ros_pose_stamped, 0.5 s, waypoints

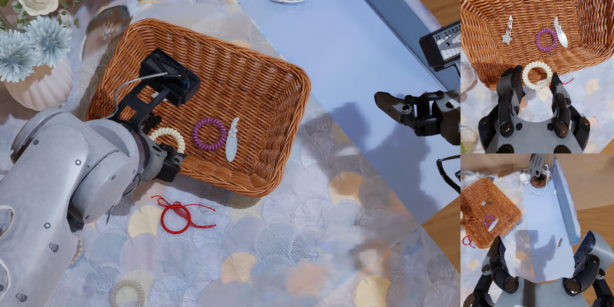R 463 -240 209, 82 12 -55, 14 -99 0, 121. L 507 81 100, 26 -35 -90, -82 -57 -1, 46. Camera 234 76 916, 28 -9 -96, -31 -95 0
right_pose: {position: {x: 0.4630, y: -0.2398, z: 0.2092}, orientation: {x: -0.879, y: -0.062, z: -0.471, w: 0.034}}
right_gripper: {position: 0.1206}
left_pose: {position: {x: 0.5070, y: 0.0807, z: 0.0998}, orientation: {x: 0.864, y: -0.451, z: 0.203, w: 0.098}}
left_gripper: {position: 0.0462}

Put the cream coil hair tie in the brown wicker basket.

left_pose: {position: {x: 0.5582, y: 0.0244, z: 0.0917}, orientation: {x: 0.910, y: -0.329, z: 0.239, w: 0.078}}
left_gripper: {position: 0.0335}
